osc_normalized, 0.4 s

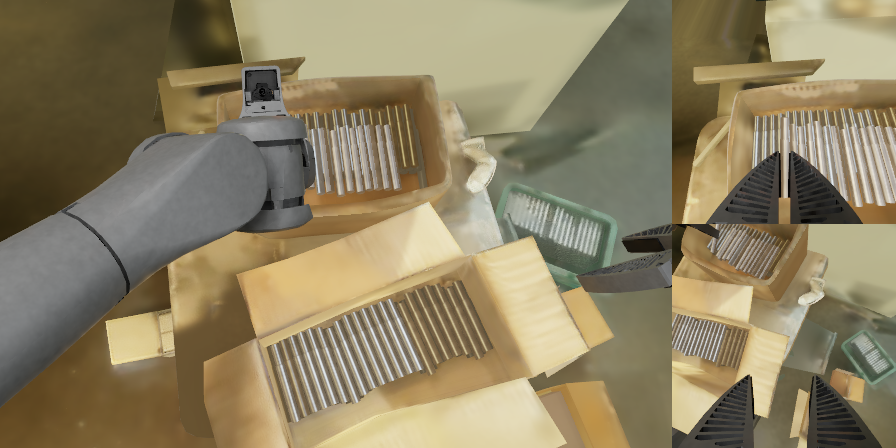R 498 -355 921, 14 28 -95, 50 -85 -17, 71. L 710 17 813, 46 3 -89, 0 -100 -3, 10. Base. Camera 374 -16 1508, 31 -6 -95, -10 -99 3

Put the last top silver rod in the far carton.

[0.000, 0.000, 0.000, 0.000, 0.000, 0.000, -0.20, -0.016, -0.004, -0.090, 0.000, 0.005, -0.002, 0.58, 0.000, 0.000, 0.000]
